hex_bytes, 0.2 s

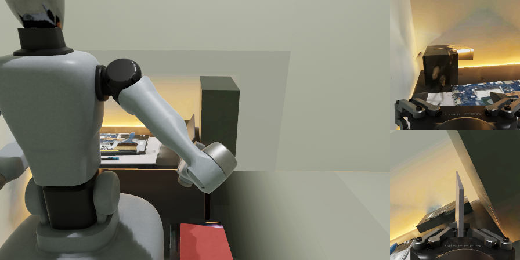R -36 560 1188, -8 7 99, 89 46 4, 5. L -631 556 1306, 10 30 95, 99 3 -11, 102. Camera 643, 0 38 92, 100 0 0

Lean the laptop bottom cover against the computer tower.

82B82F8217F38047A1FF0800800800800800800000
